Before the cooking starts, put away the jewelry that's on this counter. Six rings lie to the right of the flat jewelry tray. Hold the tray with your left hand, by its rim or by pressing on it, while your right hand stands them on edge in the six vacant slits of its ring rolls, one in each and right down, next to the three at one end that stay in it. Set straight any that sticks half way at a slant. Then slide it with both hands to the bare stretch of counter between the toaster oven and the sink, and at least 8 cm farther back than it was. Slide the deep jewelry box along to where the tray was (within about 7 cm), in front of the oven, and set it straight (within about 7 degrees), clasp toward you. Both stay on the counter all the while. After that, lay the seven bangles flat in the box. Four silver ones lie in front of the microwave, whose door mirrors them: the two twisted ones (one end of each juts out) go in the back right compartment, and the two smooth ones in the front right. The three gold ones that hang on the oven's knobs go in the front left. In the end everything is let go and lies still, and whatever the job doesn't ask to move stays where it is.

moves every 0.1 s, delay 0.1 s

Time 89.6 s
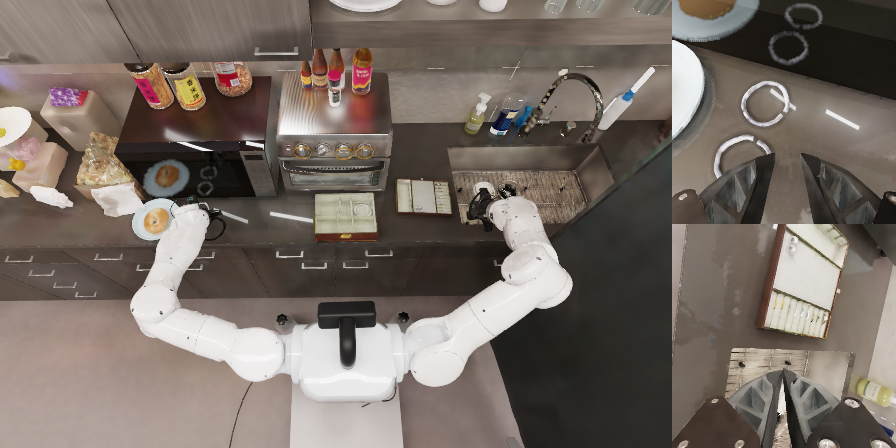C562 R624779416487581558483441579000e610681317 L380797418483583553595499531020e392719309

L472506501500495501500e502509504
L490503501
L497501501
hold
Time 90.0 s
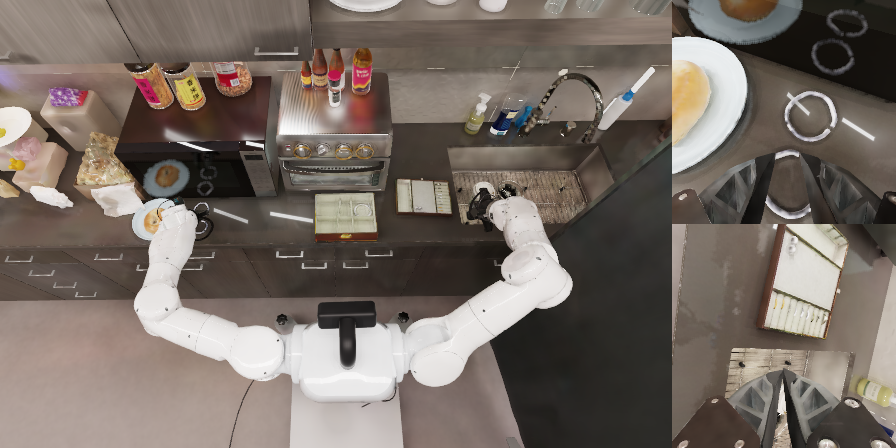C562 R624779416487581558483441579000e610681317 L366799418478583552592500539020e392722311

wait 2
L499504506
L496506512
L493510521
L490514526
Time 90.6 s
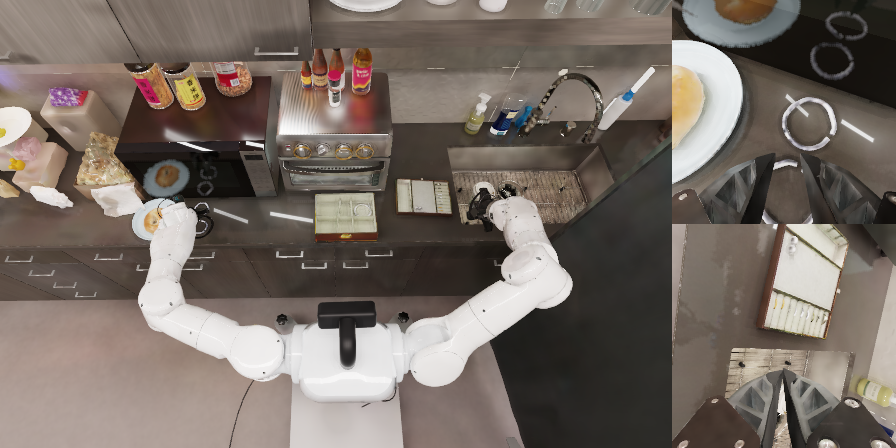C562 R624779416487581558483441579000e610681317 L365800422479583552592499539020e395723315

L491517522
L493517515
L496516506
L499513502
